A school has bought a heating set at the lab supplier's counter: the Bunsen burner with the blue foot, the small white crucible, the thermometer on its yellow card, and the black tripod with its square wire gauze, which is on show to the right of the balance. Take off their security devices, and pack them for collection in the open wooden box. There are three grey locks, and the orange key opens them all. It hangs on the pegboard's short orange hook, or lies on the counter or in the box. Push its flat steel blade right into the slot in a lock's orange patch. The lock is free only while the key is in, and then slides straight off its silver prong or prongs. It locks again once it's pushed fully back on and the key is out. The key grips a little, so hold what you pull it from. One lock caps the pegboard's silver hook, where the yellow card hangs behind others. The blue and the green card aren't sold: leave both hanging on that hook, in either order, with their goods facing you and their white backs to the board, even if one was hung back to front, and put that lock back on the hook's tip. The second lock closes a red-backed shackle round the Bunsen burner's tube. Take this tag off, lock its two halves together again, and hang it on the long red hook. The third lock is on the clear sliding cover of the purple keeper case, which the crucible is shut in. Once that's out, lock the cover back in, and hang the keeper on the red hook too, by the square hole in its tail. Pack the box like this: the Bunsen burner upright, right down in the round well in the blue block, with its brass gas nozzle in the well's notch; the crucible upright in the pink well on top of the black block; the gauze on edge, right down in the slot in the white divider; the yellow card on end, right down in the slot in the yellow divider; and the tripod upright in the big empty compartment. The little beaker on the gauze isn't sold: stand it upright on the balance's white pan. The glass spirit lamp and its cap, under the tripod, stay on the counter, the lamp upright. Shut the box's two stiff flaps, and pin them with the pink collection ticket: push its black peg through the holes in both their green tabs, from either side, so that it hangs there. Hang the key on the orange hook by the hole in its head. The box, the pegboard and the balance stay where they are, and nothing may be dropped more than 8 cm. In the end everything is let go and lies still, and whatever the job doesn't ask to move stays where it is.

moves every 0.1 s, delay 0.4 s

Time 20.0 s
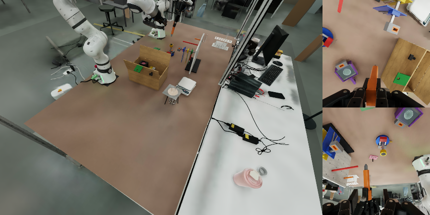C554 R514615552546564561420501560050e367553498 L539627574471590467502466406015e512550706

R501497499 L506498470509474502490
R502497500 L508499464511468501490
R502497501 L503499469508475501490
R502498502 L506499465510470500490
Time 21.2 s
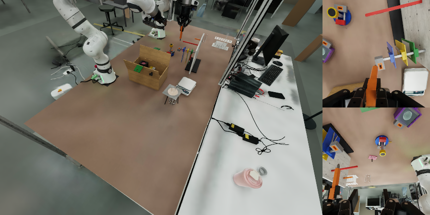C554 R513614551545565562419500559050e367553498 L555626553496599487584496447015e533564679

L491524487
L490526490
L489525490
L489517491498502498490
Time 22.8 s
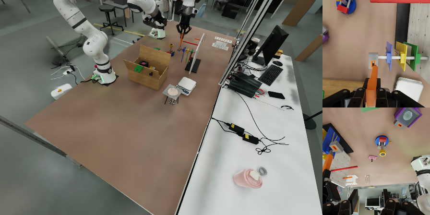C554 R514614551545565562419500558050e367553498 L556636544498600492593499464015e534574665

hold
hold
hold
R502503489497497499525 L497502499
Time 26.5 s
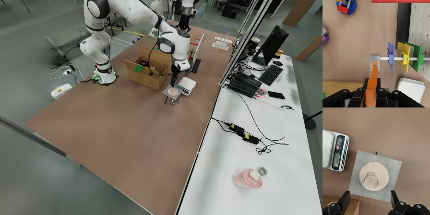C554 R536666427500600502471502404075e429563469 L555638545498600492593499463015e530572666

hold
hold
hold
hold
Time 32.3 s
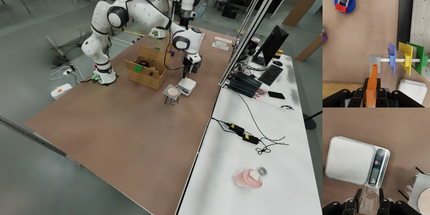C554 R562676461499600499472499404035e447576476 L555643545498600492593499463015e529572666

R518554506
R515555503
R513546502
R512538502
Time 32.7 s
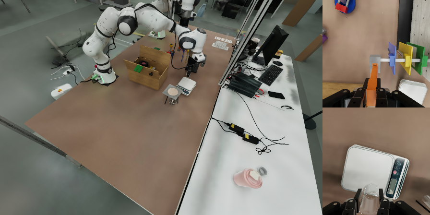C554 R573682471499600499472499404035e456587479 L555643545498600492593499463015e529572666

R511528502
R511521502
R510515502
R510512502
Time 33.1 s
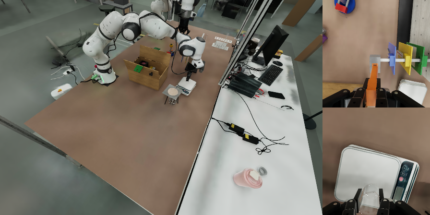C554 R574696472497600500472499404035e460594479 L555643545498600492593499463015e528572665

R509510502
R509510502
R509510502
R509510502
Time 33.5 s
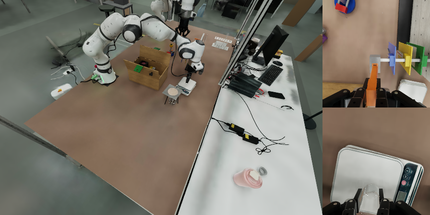C554 R574699472497600500472499404035e461596478 L555643545498600492593499463015e527572665

R507510502
R505507502
R503504501
hold
hold
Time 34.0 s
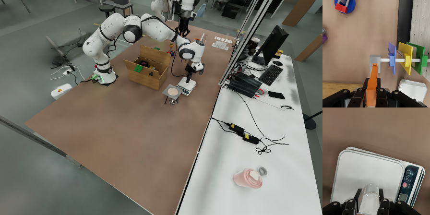C554 R576701472498600500472499404035e462597478 L555643545498600492593499463015e527572665

hold
hold
hold
hold
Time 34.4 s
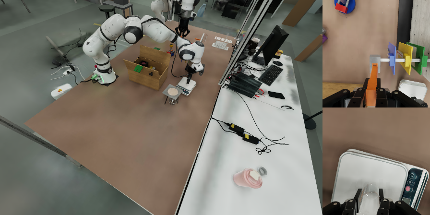C554 R577702473499600500472500404035e462598479 L555643545498600492593499463015e527572665

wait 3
R499499500500500500536 L500504500
R499499500500500500536 L500507500501500500490
R499499500500500500536 L500510500
R499499500500500500528 L500512499502500501490
R499499500501500500520 L500512499
R499499500501500500511 L500512499
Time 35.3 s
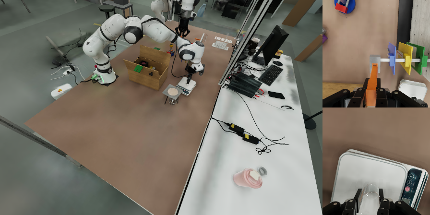C554 R577702472499600500472499404038e462598479 L555643545498600492593499463015e527572665

R499489500 L500511499
R499478501 L500511499
R498466500501500500475 L501510499
R495457499502500500475 L501507499
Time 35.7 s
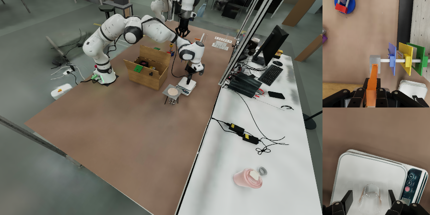C554 R577702472499600500472499404069e462598479 L555643545498600492593499463015e527572665

R485456492505501499477 L501503499
R476459485509502497487 L500503499
R458461471517504493500 L500503499
R445460461524504489500 L500503499
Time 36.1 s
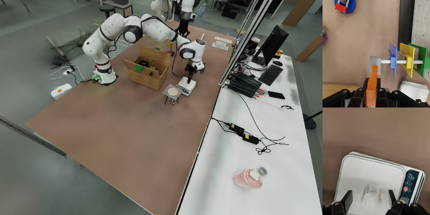C554 R578697472501600499472499404064e461596478 L555645545497600493593500463015e528572665

R431460451529505486500 L500503499
R422459447531505484500 L500503499
R417464447532505483500 L500503499
R417469449532505482500 L500503499
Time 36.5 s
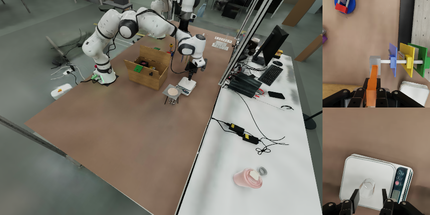C554 R576685466507600507468509406046e455587474 L555645545497600493593500463015e528573665

R419478451532505481500 L500503499
R422483453533505481500 L500503499e496501498
R427488453534504481500 L500503500e495501498
R432491452535504481500 L500503499
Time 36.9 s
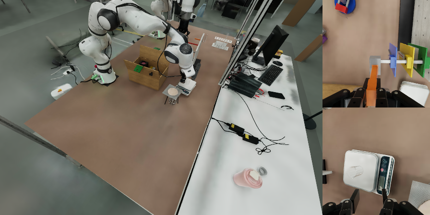C554 R558674446524590537465544417046e437572461 L555645545497600493593500463015e528573664

R443497455533503482500 L500503500
R453503456531503483500 L500503500
R467508463526502485500 L500503500
R478509468522501486500 L500503500
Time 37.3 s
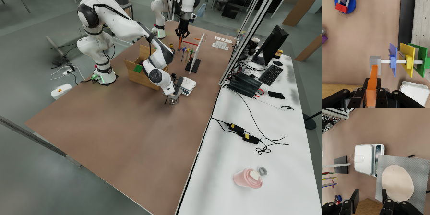C554 R534671427540567562469574440046e423568449 L555645544497600493593500463015e527573664

R491509479517500487500 L500503500
R500508487513500489500 L500503500
R509506497509500491500 L500503500
R514504504505500492500 L500503500
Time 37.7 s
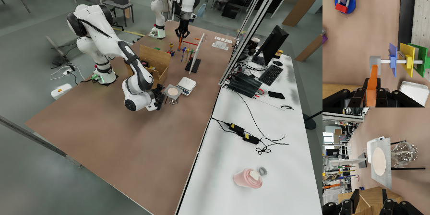C554 R515673414550542576476591466046e416574435 L555645544497600493593500463015e527573664

R513499504503500493500 L500503500
R512494502502500494500 L500503500
R510492499501500495500 L500503500
R509491497501500495500 L500503500
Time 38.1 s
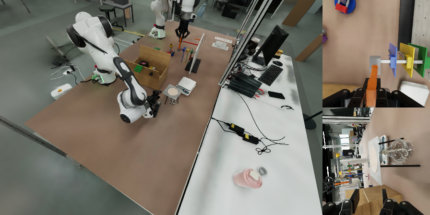C554 R512679411553529580481596478046e415583427 L555645544497600493593500463015e527573664

R508491497501500495500 L500503500
R508492498501500495500 L500503500
R506494499501500496500 L500503500
R504496499501500497500 L500503500
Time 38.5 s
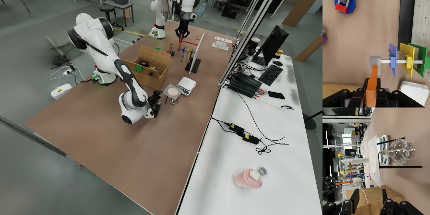C554 R513680412553527581482596479046e416585426 L555645544497600493593500463015e527573664

R502498499 L500503500
L500503500
L500503500
L500503500
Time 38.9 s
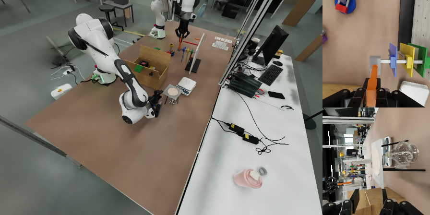C554 R514678412554525581485597480046e416585426 L555645544497600493593500463015e527573664

L500503500
L500503500
L500503500
L500503500
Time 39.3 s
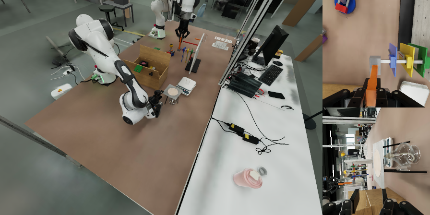C554 R515678411554524581486597480046e416586425 L555645544497600493593500463015e527573664

L500503500
L500503500
L500503500
L500503500
R502507505503500498500 L500501500
R504513508507499495500 L500500499
R508521512512499492500 L500500500499498500490
R510528512515499490500 L501499500499496500490
R513528512515499490500 L501499501498495501490
R515525512513499490500 L501499501497494501490
R516516512509500493500 L500499501497495500490
R517508513504500496500 L500499501498496500490
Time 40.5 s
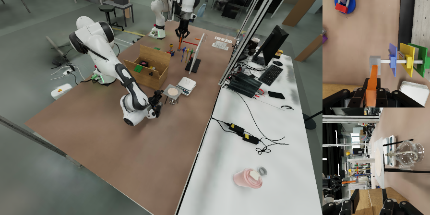C554 R515680414554517583490599487046e417590423 L555645544497600493593500464015e527573664

R515502512 L500499501498496499490
R513499512 L500499501498497499490
R510501508 L496499503498497499490
R507504505 L493499504498498499490
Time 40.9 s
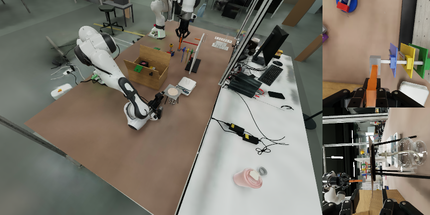C554 R519687420554501584498600500046e418601417 L555645544496600493594501466015e527573664

R505506503498501501460 L490499505
R504506502498501501460 L486499506
R503507502498501501460 L483499507
R503507502498500502466 L480499508
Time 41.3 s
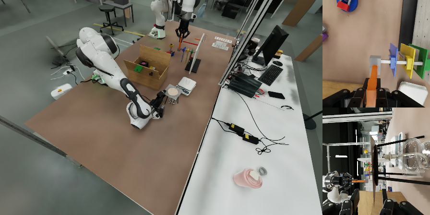C554 R522686422554498584501600502046e419603417 L555645544496600492594501467015e527572665

R503507502498500502475 L478499510e486487511
R502505502498500501485 L475499511e485487511
R500504501499500501494 L472499512
R499502500 L473499512
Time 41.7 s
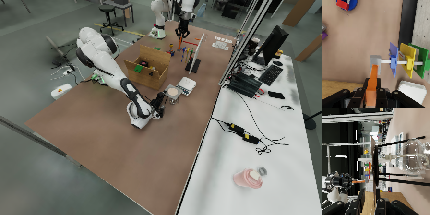C554 R522686423554498584501600502020e420603417 L554645545497599490595500467015e526571666

R498502499 L478499510
R498501499 L479499510501498503490
L480499509501498503490
L483499508501498503490
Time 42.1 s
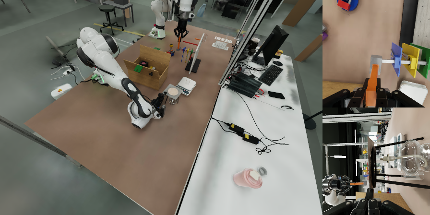C554 R523687423554499584500600501002e420603418 L552645545499600490594498467015e523569667

L485499507
L486499507
L488499506
L496494504
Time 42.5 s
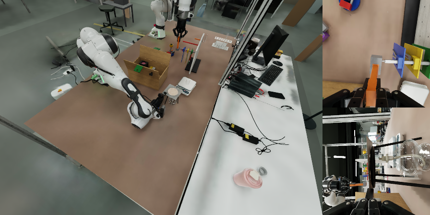C554 R523688423554499584500600501002e420603418 L550645546499600490595498468015e522568668

L502489501
L506488500
L506492500
L506497500
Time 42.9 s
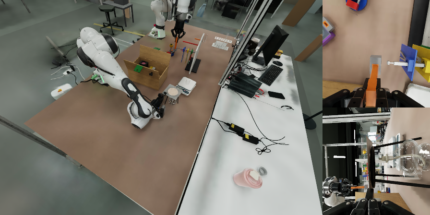C554 R523688423554500584500600500002e421603418 L545648548496600492595502469015e522568669

L504501500
L502503500
L501503499
L501502499
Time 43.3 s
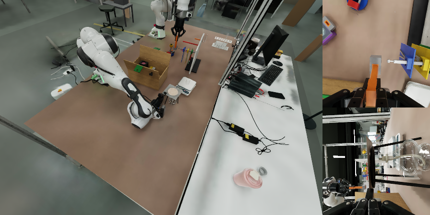C554 R523688423554500584500600500002e421602418 L546644548496599491595501469015e521566670

L501501498
L501501498
L501501498
L501501498
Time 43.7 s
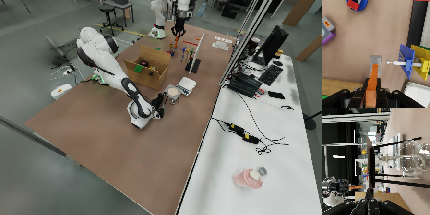C554 R523688423554500584500600500002e421602418 L546645548496600491595501470015e521566670

L501501498
L501501498
L501500498
L501499498
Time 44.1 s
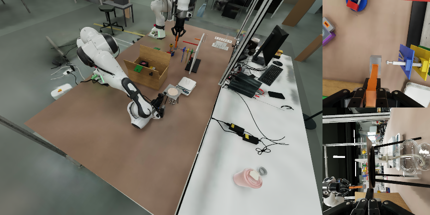C554 R523688423554500584500600500002e421602418 L546645549497600491595500469015e521566670

L498499499
L495499500
R500489501 L495499500
R500479501 L496499500
R498464507499501505498 L498499501
R496451514498501510498
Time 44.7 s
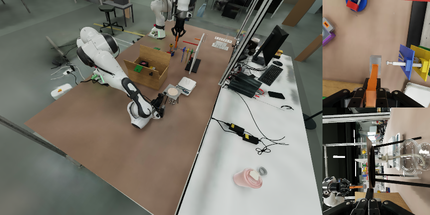C554 R523688423554500584500600500002e421602418 L546645549497600491595501469015e521566670

R490436529495502520498
R486426541492503529498
R480422555488506537498
R475422565486508543498
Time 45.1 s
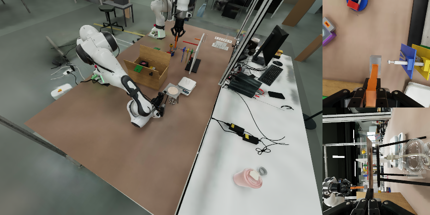C554 R522683424554501584498600500002e420597420 L545645548496600491595501469015e521566670

R471428573483513547498
R468429576479516548498
R467437572476519546498 Le493498501
R465444567474520544498 Le492498501
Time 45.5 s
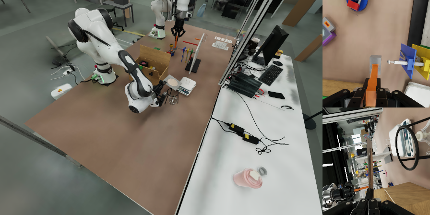C554 R520664433552519583472596496002e415574437 L545645548496600491595501469015e521566670

R468455555475520537498
R471469546477519531498 L497499501
R473487540481519527498
R477499536483519526498
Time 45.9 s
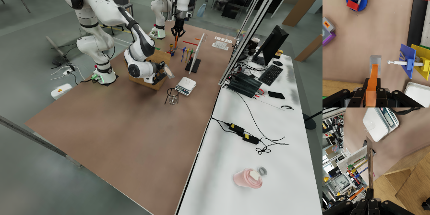C554 R513648456543552574430571491002e404554472 L546645548497600491595500469015e521566670

R480505535484520525498
R483506536483520524498
R485508537483520522498
R486509537482520521498
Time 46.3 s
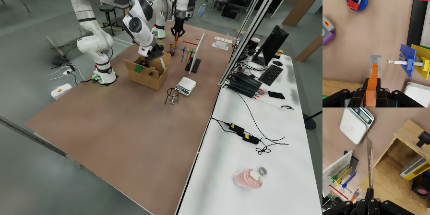C554 R506637472534578553410543494002e389551504 L545645548497600491595500470015e520566670

R483520543478524522498
R480531550475527523498
R482543547475525521498
R484550540477522517498
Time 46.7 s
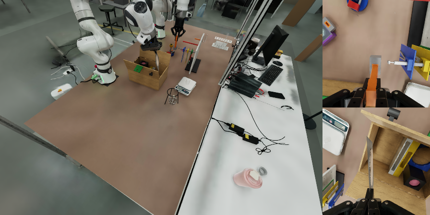C554 R500640484522591536402521508002e382556519 L545645549497600491595500469015e519566670

R491550523483515511498
R497548509489509506498
R503537501495504503498
R507527500 Le494500499
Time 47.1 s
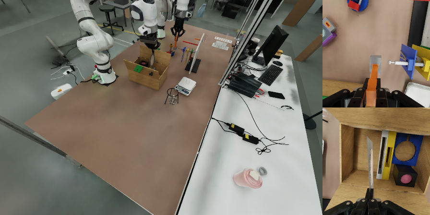C554 R494650499506599513404502529002e378563531 L545645549497600491595501469015e519566670

R510514505 Le494500499
R513506511
R513501515503499500498 L499501498
R514499516503499500498 L499502499
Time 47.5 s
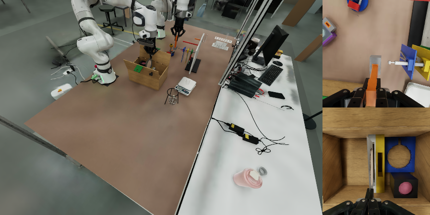C554 R489665501500600499408501539002e378568538 L545645549497600491595501469015e519566670

R513499516503498501498 L500502499
R513499516503498501498 L501501499
R512498514503499500498 L501501498
R510497510 L501501498
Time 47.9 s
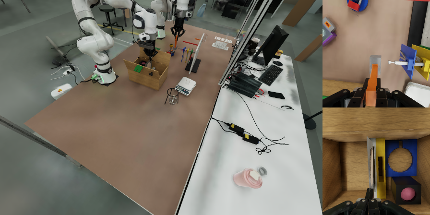C554 R489668499500600498409501540002e379568538 L545645549497600491595500469015e518566670

R506497506 L500501498
R503499502 L500501498
L500501498
L500501498
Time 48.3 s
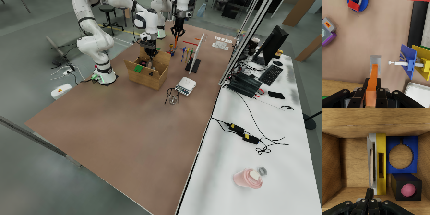C554 R491668502500600499408500539002e380567537 L545645549497600491595501469015e518566670

R498500499
R498500499
R498500499
R498500499
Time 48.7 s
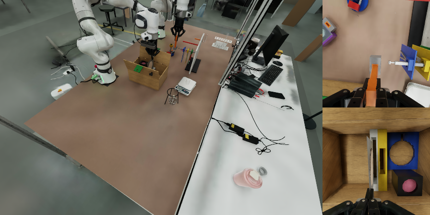C554 R492668503500600501408499539002e382566536 L545645549497600491595501469015e518566670

R498500499
R498500498
R498500498
R498500498
R497506499
R496513500498500501498
R496517500
R497519500
R499517499
R501516498
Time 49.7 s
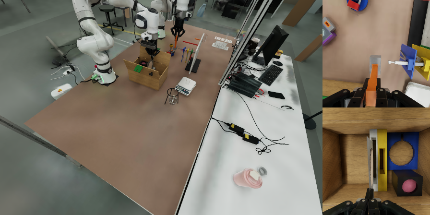C554 R492668503499600501408499539002e382566536 L545645549497600491595500469015e518566670

R502511498
R503507499
R503504501
R503503502
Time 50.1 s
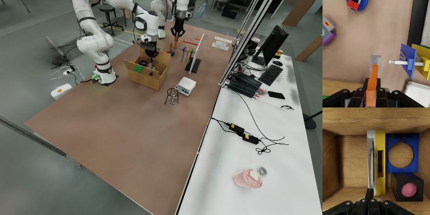C554 R491673504498600498408499539002e382567537 L545645548497600491595500469015e518566669

R503503502
R503503502
R502503502
R502502501
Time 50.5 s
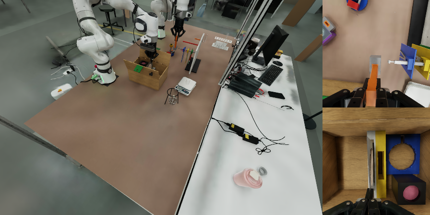C554 R491674503499600497408500540002e383567537 L545645548497600491595500469015e518566669

hold
hold
hold
hold
hold
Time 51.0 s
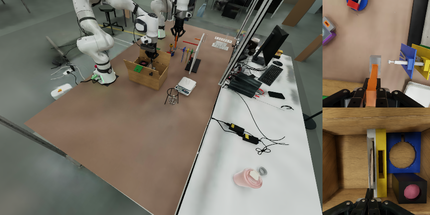C554 R491675503499600499408499540002e383566536 L545645548497600491595500469015e518566669

hold
R500503500
R500508500
R500512500
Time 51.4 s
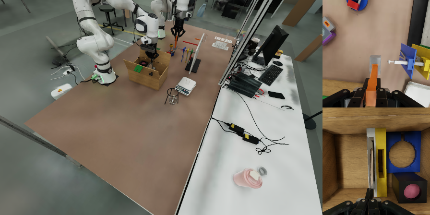C554 R491675503499600500408499540002e384566535 L545645548497600491595500469015e518566669

R499515499
R498517498
R498517498
R498517498
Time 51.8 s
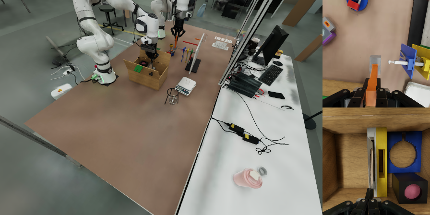C554 R492676504499600499408499539002e384566535 L545645548497600491595500469015e518566669

R498517499
R498517499
R498517499501501500498
R498517499
